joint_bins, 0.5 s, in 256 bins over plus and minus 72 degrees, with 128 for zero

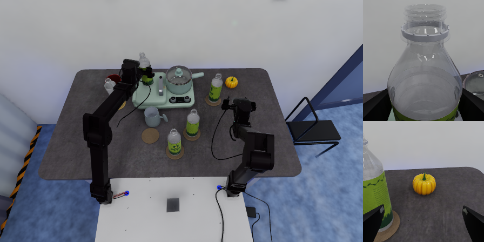R joints -10 86 37 39 0 0, 440 -381 167, 96 -17 -23, -18 -98 0, 87. L joints -16 124 107 3 2 -1, 624 114 254, 92 -30 -24, -30 -95 2, 64. Camera -198 -42 977, 53 -3 -85, -5 -100 0

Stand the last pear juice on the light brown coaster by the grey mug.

128 128 128 128 128 128 255 123 76 65 138 130 129 170
